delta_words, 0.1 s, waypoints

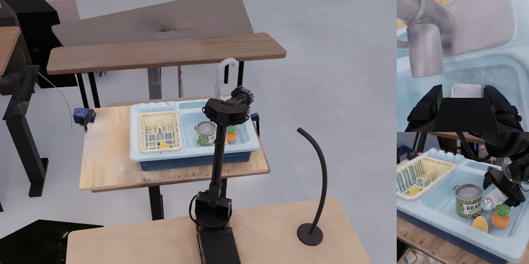R 77 882 1040, -44 85 29, 88 47 -3, 51. Camera 927, 0 67 74, 100 0 0

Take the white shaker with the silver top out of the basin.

R left 4 down 6 near 1 ccw 1 open 1
